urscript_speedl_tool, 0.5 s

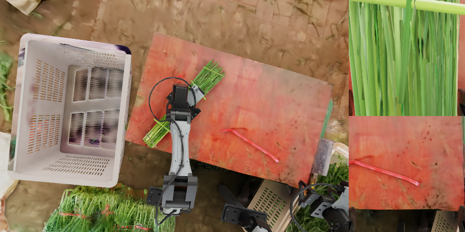R 491 636 -245, 11 87 48, 97 1 -24, 98. L 102 931 46, 26 93 26, 71 0 -70, 98. Camera 953, 5 100 -2, 100 -5 0

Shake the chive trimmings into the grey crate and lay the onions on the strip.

speedl(in_tool([0.000, 0.000, 0.000, 0.00, 0.00, 0.00]), a=5) # right
rq_move(0) # right
speedl(in_tool([0.000, -0.001, 0.000, 0.00, 0.00, 0.00]), a=5) # left
rq_move(70) # left
